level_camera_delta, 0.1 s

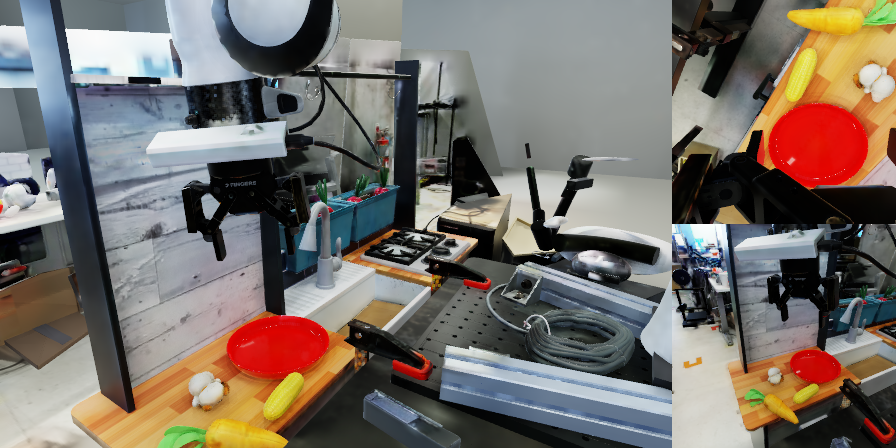R -102 198 505, 10 99 7, -99 10 3, 87. Camera 440, 0 29 96, 100 0 0

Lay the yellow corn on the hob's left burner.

R493577500509524495500
